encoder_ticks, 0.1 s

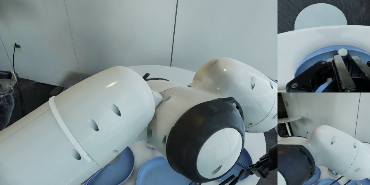R joints -35 69 -18 -58 39 109 -128, 560 -446 50, 10 37 -92, -92 40 6, 15. Camera 10 -251 710, 73 33 -60, 41 -91 0
1651,2829,1848,1386,2496,3285,595,15

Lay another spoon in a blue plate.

1656,2831,1843,1393,2489,3270,622,0
